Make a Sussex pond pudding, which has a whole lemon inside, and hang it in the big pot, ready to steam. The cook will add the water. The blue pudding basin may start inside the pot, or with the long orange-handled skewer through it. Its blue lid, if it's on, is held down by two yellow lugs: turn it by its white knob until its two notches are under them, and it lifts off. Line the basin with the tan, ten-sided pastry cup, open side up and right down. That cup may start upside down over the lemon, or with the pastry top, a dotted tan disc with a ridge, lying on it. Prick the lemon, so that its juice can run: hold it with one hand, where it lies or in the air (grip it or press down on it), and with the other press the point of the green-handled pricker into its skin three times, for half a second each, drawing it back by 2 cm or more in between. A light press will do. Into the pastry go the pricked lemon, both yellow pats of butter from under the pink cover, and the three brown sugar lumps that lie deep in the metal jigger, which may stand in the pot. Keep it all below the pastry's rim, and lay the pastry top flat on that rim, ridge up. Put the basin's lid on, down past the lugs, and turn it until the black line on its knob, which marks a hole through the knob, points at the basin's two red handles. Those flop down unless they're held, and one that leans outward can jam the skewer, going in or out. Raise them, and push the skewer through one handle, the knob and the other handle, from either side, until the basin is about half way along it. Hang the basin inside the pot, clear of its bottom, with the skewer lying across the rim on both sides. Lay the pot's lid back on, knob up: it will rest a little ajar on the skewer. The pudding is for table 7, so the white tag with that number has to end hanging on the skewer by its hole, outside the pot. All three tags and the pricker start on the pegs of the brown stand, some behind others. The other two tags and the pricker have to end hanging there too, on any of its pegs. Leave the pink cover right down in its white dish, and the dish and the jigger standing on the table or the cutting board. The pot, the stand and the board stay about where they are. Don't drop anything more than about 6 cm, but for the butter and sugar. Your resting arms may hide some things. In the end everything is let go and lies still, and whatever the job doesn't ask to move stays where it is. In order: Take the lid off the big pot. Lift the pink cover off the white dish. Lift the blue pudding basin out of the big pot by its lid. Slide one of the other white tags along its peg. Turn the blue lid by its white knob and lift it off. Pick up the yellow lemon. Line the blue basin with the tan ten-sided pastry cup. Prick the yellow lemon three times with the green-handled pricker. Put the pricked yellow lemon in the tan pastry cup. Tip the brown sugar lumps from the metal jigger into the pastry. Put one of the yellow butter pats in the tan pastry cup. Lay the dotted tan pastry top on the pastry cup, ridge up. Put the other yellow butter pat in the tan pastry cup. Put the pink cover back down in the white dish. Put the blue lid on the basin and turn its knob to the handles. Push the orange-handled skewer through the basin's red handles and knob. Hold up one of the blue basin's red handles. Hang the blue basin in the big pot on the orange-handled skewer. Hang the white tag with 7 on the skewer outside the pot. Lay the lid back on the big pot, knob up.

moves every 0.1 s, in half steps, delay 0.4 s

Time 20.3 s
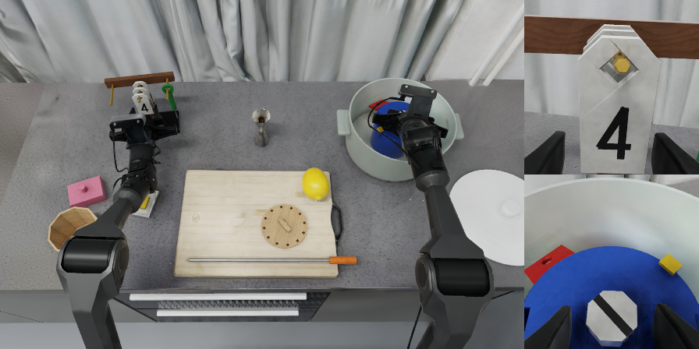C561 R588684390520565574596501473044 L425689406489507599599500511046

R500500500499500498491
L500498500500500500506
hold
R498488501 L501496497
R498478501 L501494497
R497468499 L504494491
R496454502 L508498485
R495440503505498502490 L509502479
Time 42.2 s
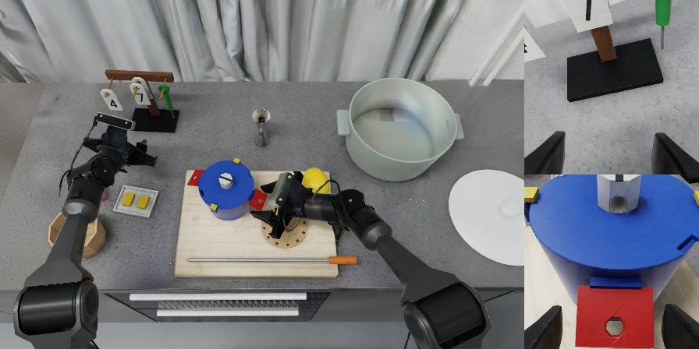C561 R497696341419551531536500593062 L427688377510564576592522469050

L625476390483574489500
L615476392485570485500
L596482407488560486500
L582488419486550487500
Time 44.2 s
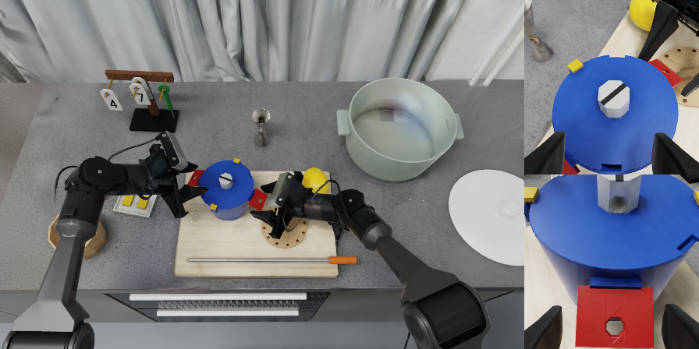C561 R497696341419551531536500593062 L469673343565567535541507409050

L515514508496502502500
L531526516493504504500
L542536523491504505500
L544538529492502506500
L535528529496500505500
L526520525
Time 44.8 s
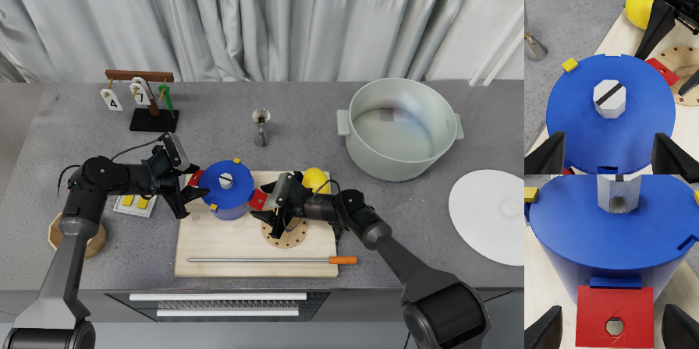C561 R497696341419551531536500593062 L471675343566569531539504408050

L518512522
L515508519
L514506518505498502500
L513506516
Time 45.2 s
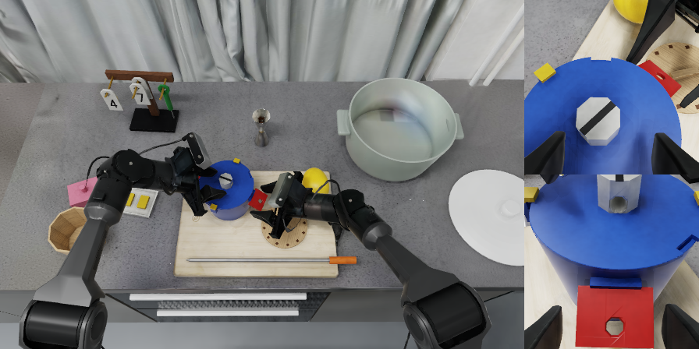C561 R497696341419551531536500593062 L478683346565572524536498407050

L509502513
L503494510505498502500
L497490508505498502500
L497490508
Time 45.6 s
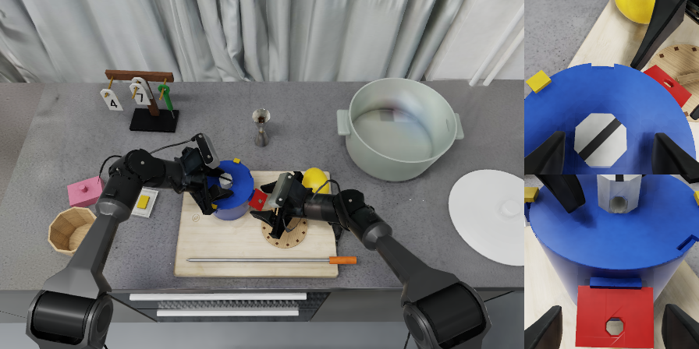C561 R497696341419551531536500593062 L481686347565572524536498407050

L497490508
L497490508
L497490506
L497492504
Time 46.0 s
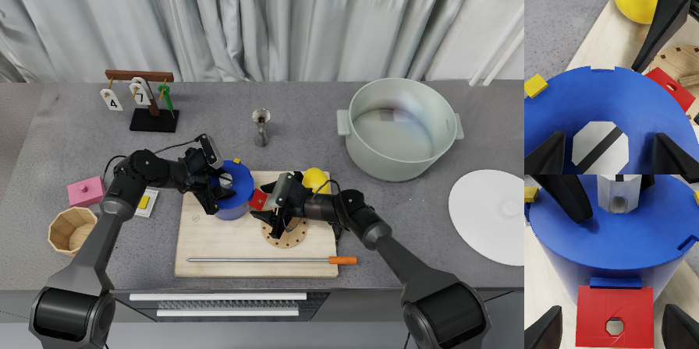C561 R497696341419551531536500593062 L482687348565572524536498407050

L499494503
L498494501
L500494500
L500496500
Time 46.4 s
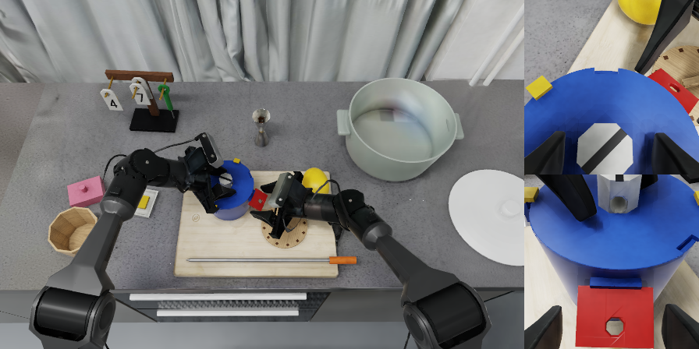C561 R497696341419551531536500593062 L482687348564572525537499407050

L500496500
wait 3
R500500500499500503474 L499498498502500499473
R500500500499500503474 L500498500502500499472
R500500500500500500486 L500498500500500500485
R497500499498500501493 L499502498498500501495
R498500501498500501493 L499502498500500500495
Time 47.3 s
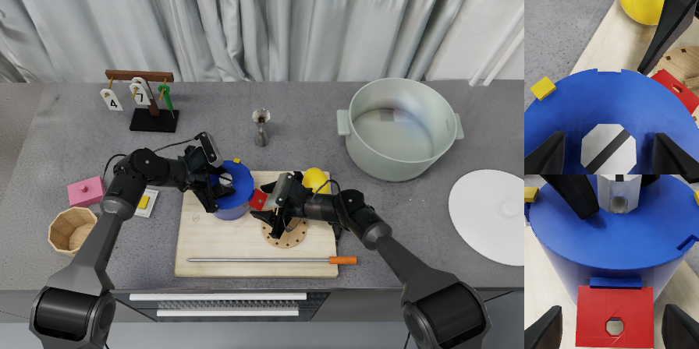C561 R497696341419551531536500593056 L482686349564572526537500407044

R500500500500500500493 L499502498500500500495
L500502500500500500505
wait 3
R497500495498508496490
R497500490495518491490
R498500488493526486490
R497500486492530484504
R497500486490530485500
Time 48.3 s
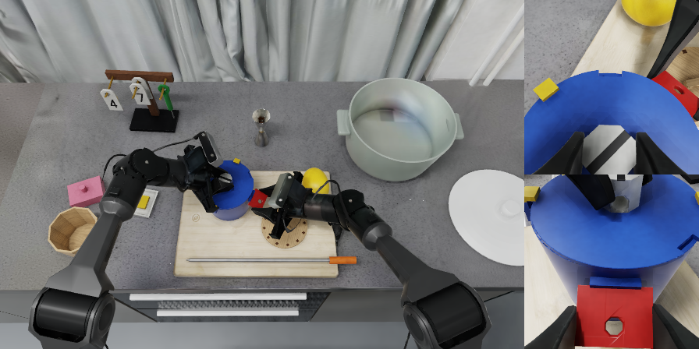C561 R497696341420551531536500593044 L482686349564572526537501407028

R498500488492532484490
R496498488493532486490
R493498490494534488504
R489498492495534491500
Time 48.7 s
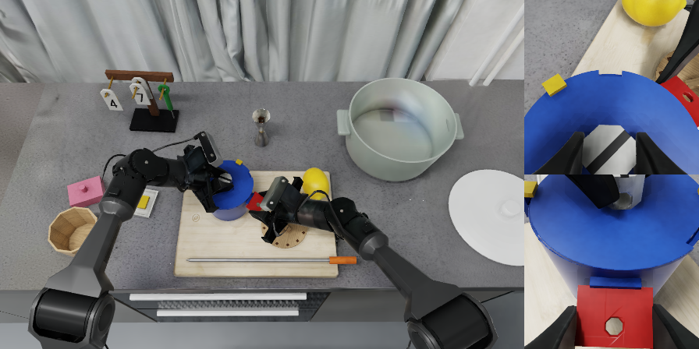C561 R496696338429558539548500588044 L482686349564572527537501407028

R487496493499534494490
R480496492502534499490
R477496494506534503504
R473496496511532508500 L496502502
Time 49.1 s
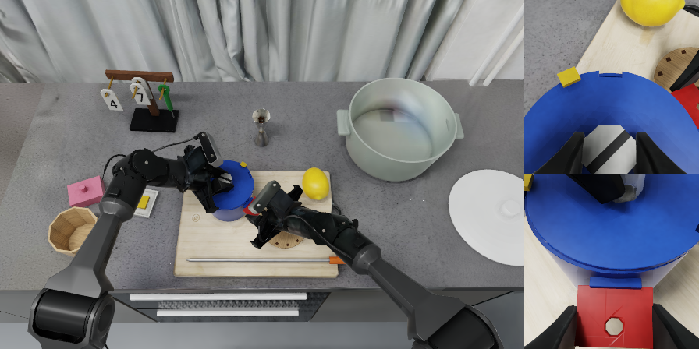C561 R495695335439565545560502580044 L482685349564572526537501407028

R474498498514528510490 L496502502
R473500500518524513490 L496502502
R471502501521520514504 L496502502
R471502501523520513500 L496502502
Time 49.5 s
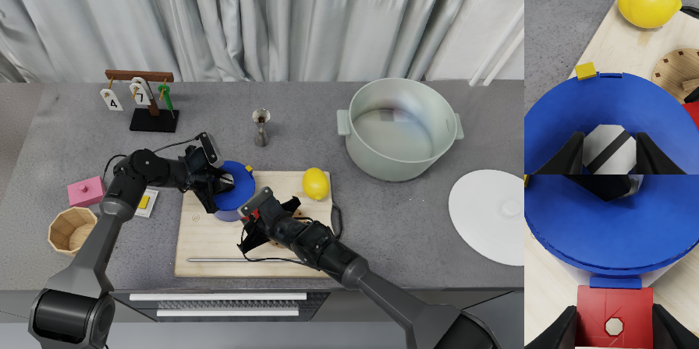C561 R493695331453569555577502564044 L483685348565572526536501407028

R473502500522520511490 L496502502
R473500500520518508490 L496502502
R475502500517516507504
R480500501513506502500
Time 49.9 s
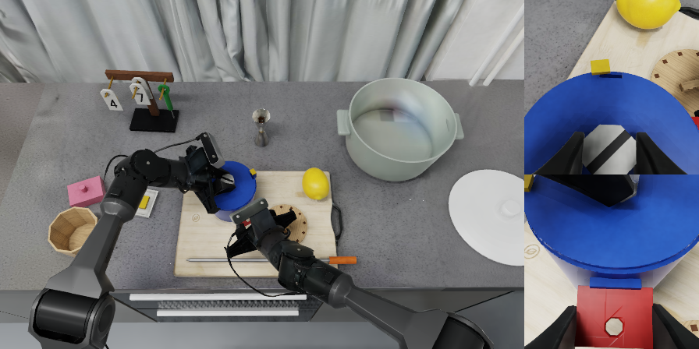C561 R490695330460561568587501550044 L483685348565572526536501407028

R484500504510500502490
R487500505507496501490
R489500506506496499504
R489500506506494499500
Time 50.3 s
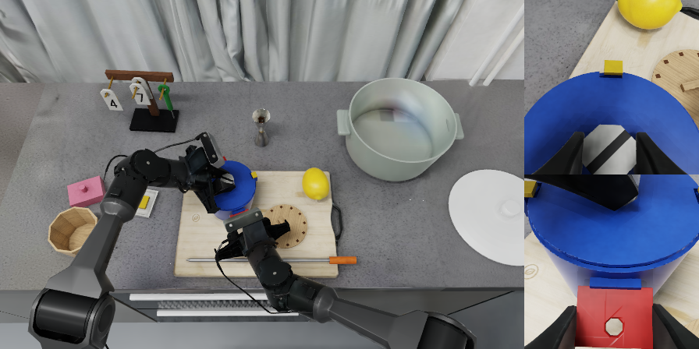C561 R488696329466555576592502540044 L483685348565572526536501407028

R489500506506494499490
R489500506504494500490
R490500503504496498504
R494500501
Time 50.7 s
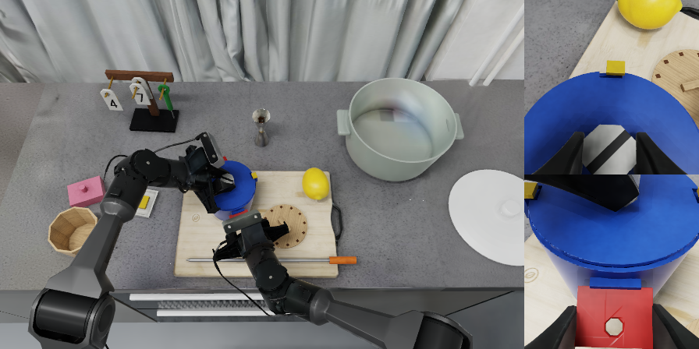C561 R488696329467554577592502538044 L483685348565572526536501407028

R494500501502496499490 L503500496
R496500500 L503500496
R496500500501496497504 L503500496
R496500500 L503500496
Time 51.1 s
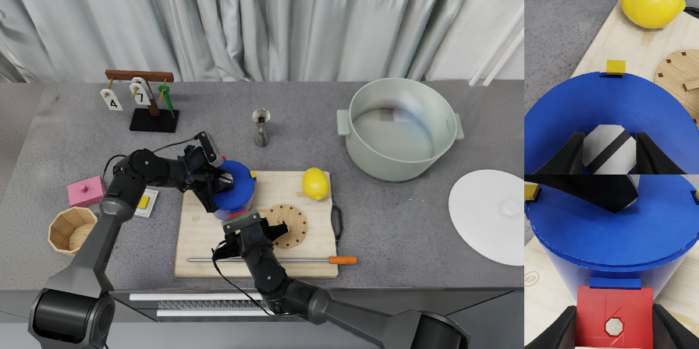C561 R487696330466553578592502539044 L482685349564572527538501407028

R497500499501496497490
L501498497500504500500
R498500501500498500504 L502496499
L503498496500506500500
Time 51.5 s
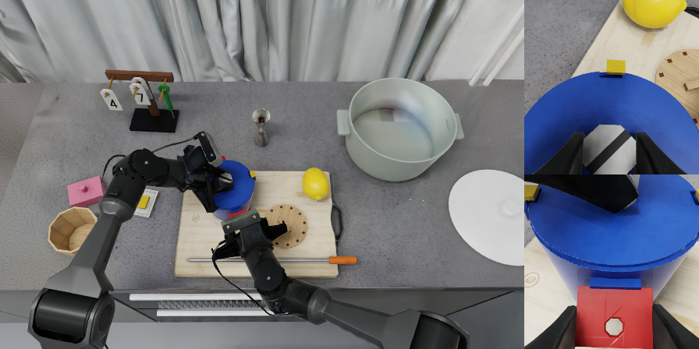C561 R487696330466553578592502539044 L482685349564572527538501407028

R500500500500500500490 L504498495500508500500
L504498495500506500500
R500498500500500500504 L504498495
L504498498
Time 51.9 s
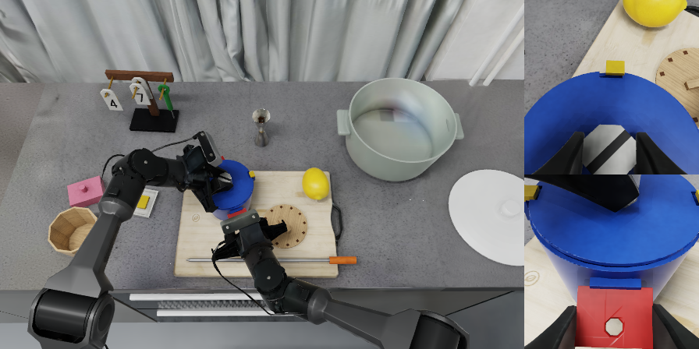C561 R487696330466553578592500540044 L482685349564572527537501407028

R500498500500500500490 L504498498
L504498498
R500498500501500502504
hold
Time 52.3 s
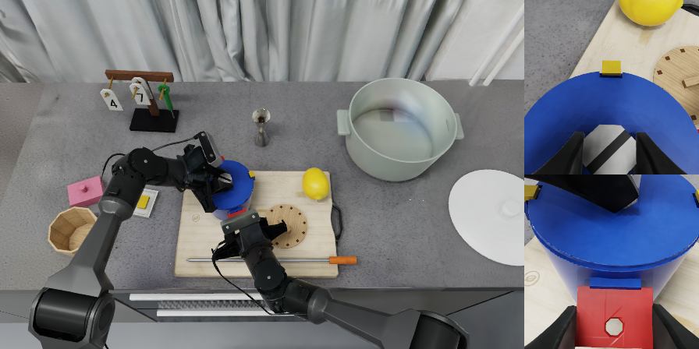C561 R487696330466553578592500540044 L482685349564572526536501407028

R500500500499502503490
L504498498499498498500
R500500500500500500504 L504496498
L502496499
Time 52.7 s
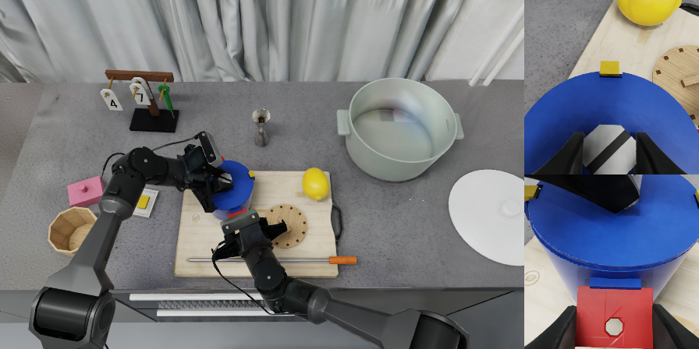C561 R487696330466553578592500540044 L482685349565572525535501406028

R499500498500500500490 L502494499
L502492499
R499500498500500500504 L502490499
L502488499
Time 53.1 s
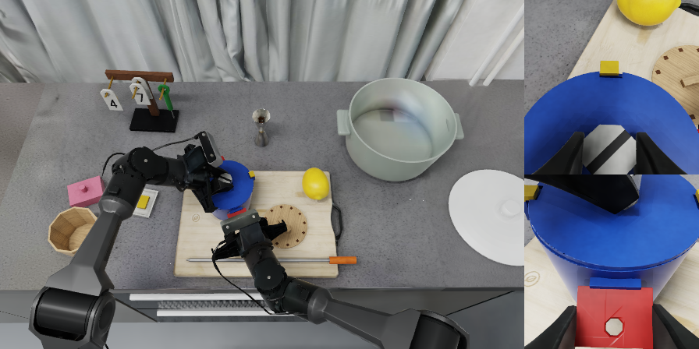C561 R487696330466553578592501540044 L482685349565572525535501406028

R499500498500500500490 L503484501
L501480502
R499500498500500500504 L501478502
L502476504
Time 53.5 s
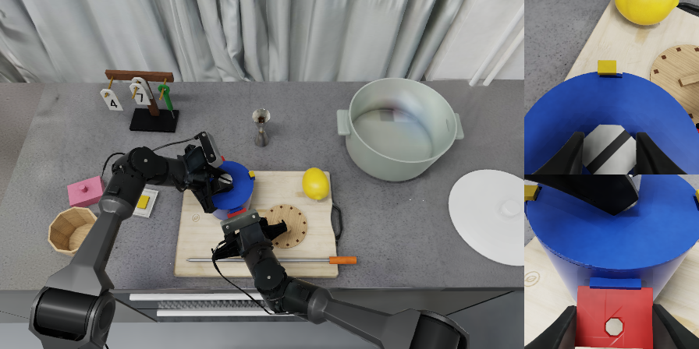C561 R487696330466553578592501540044 L482685348565572524534501406028

R500500500500500500490 L504474503
L504470503
R503498501500500500504 L504472503
L505474504504496495500
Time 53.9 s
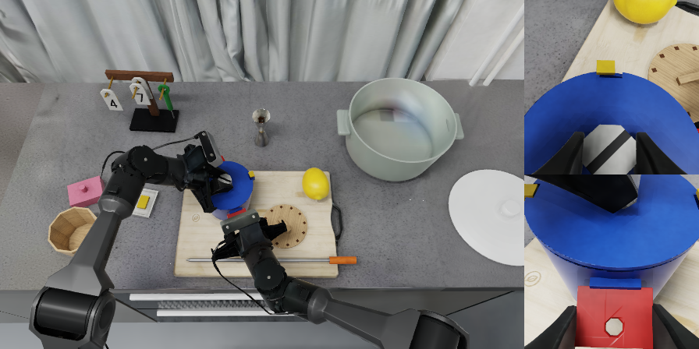C561 R486696330465553578592501540044 L482685348564573523534500406028

R503498501500500500490 L505474504504496495500
L505474504504496495500
R502498499500500500504 L505474504504496495500
L505474504504496495500
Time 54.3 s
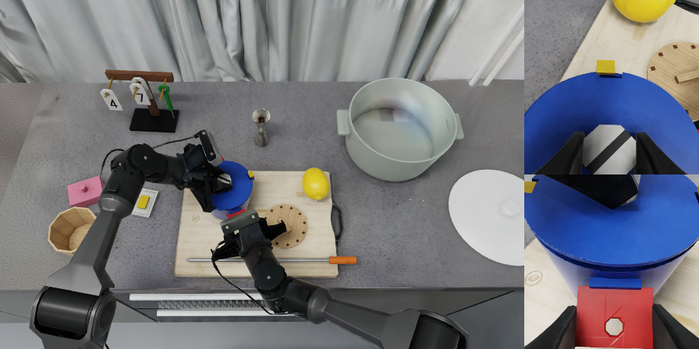C561 R486696330465553577591501540044 L481684348563574522534499406028

R502498499500500500490 L505476506504498495500
L505478506504498495500
R502500499500502500504 L505482504504498495500
R500500500 L505486504504498495500
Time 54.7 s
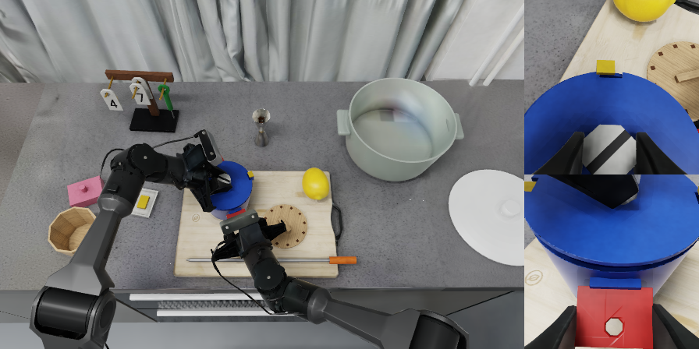C561 R486696330465553577591501541044 L481684348563574522534499406028

R501502502500502500490 L505488504
R503502501 L503490505
R500502500498502501504 L502490504
L500492504
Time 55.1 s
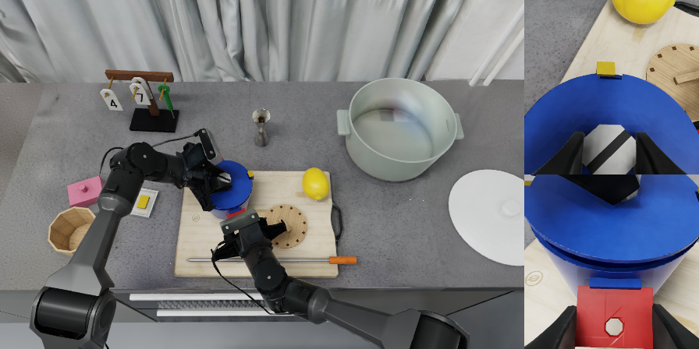C561 R486696330465553577591501541044 L481683348563574522534499406028

R500502500500500500490 L499494503
L499496503
R500502500500500500504 L499498503
hold
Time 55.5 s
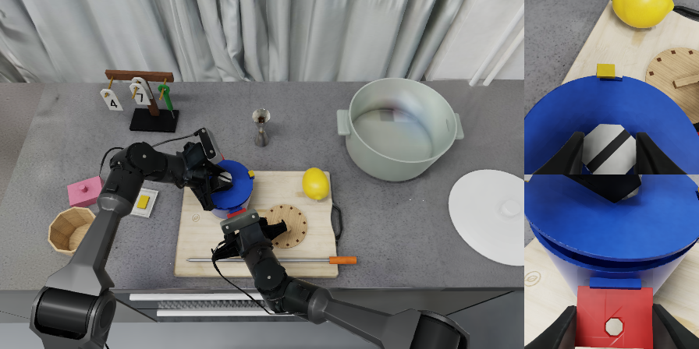C561 R487696330465553578591500540044 L482682348564573523534499406028

R500500500500500500490 L497500504
L497502504
R500500500500500500504 L497502504
L496506505
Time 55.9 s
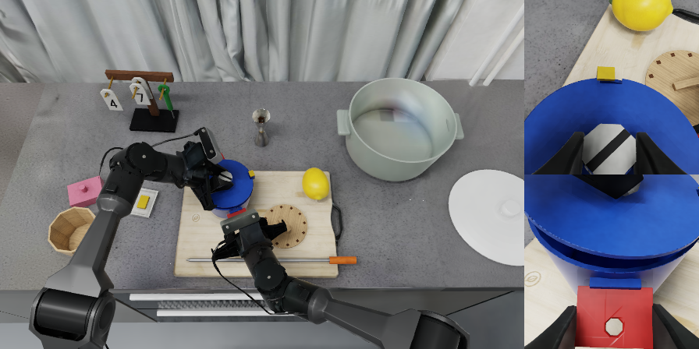C561 R487696330465553578592501540044 L482682348565573523534500406028

R500500500500500500490 L496512505
L494514505
R500500500500500500504 L491516505
L488514504
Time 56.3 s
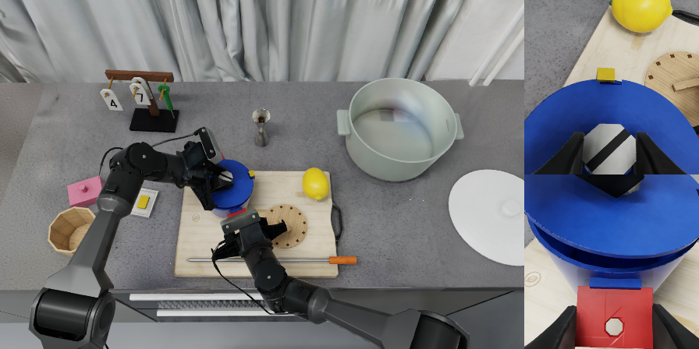C561 R487696330465553578592501540044 L482681348565572523534500406028

R500500500500498500490 L487514505
L484512504
R499502498500498500504 L483510502
R499500498 L486506498
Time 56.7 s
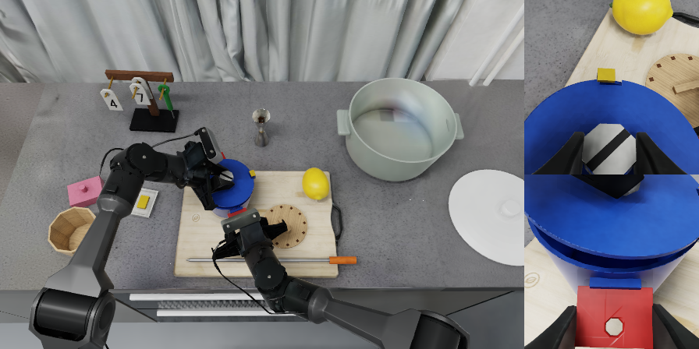C561 R487696330466553578592501540044 L483682348566572524534500406028

R500498500502500499490 L493514486492504506500
L500518482490506507500
R500500500502500499504 L499520480489508508500
L499524480489508508500
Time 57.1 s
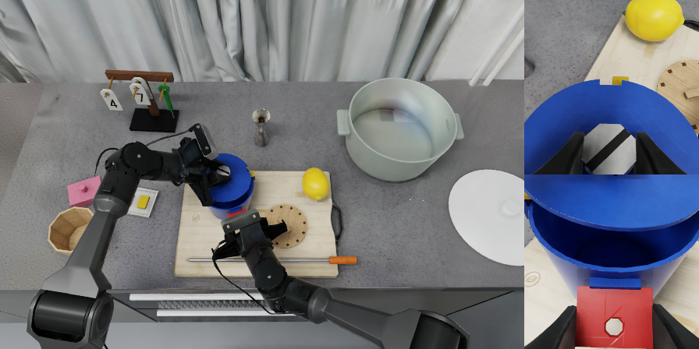C561 R487696330465553578592502540044 L480679351566569530538504408028

R500500500501500497490 L500532478487510509500
L500536478487510509500
R500500500501500497504 L497538477487510509500
L498538479488510511500
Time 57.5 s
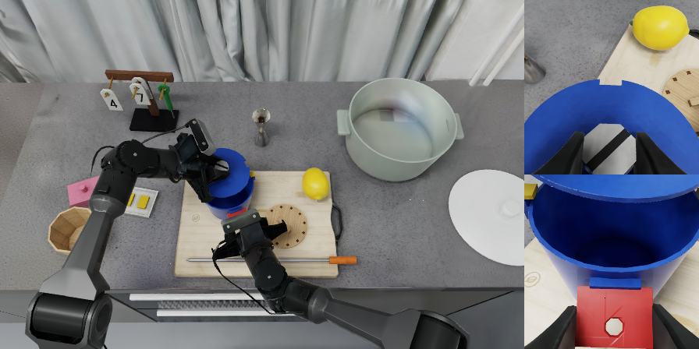C561 R487696330465553578592502540044 L481676352566568532539504408028

R501498502500500500490 L498538479488510511500
L499534480489508508500
R501498502500500500504 L499526489491506505500
L500522496495502503500
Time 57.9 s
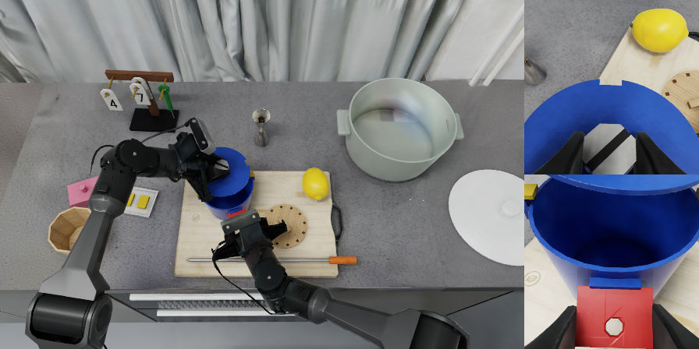C561 R487696330465553578592501540044 L481676351566569531539504408028

R501498502498500501490 L499516498
L499510498
R500500500499500503504 L500504500
hold
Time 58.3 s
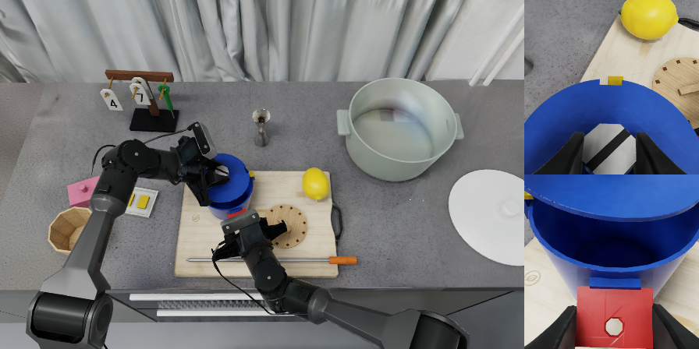C561 R487696330465553578592501540044 L480678349565571526536502407028

R497500499501500502490
hold
R499500498500500500504
hold
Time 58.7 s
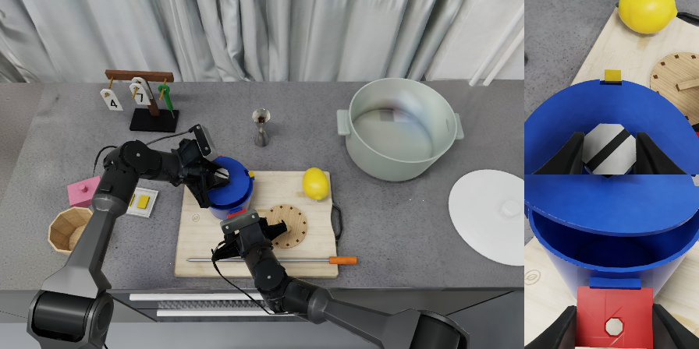C561 R487696330466553577592501540044 L480680348565572525535500406028

R500500500502500499490
hold
R501500502500500500504
hold
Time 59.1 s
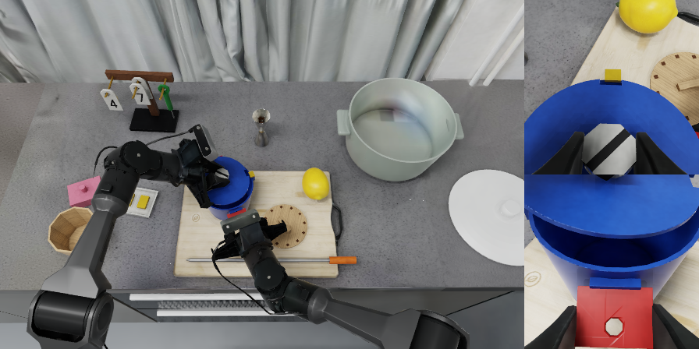C561 R487696330465553578592501540044 L480680349565572525536501407028

R500500500499500498490
R500500500499500498517 L479488491501486497500
R500500500500500500518 L458478479503472496500
R510482484498500501511 L422470464506450495500
